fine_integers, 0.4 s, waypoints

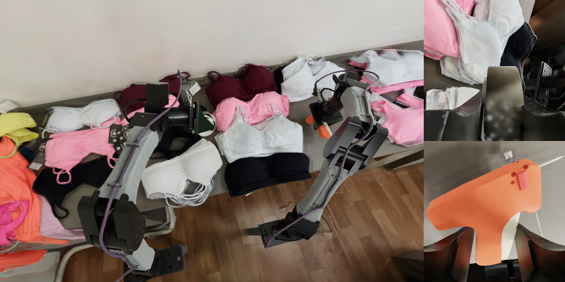R 365 -540 47, 14 -9 -99, -2 -100 9, 51. L 380 -34 222, 10 -92 -38, -75 -32 58, 23. Camera 51 31 802, 42 -10 -90, -22 -97 0
36458,-53995,4749,30423,-206,2209,5068,38027,-3437,22213,18656,-7793,6495,2314

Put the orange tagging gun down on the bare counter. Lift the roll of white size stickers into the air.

37279,-55672,2441,30130,-50,2223,1037,37401,-8433,24352,16921,-7504,5610,0
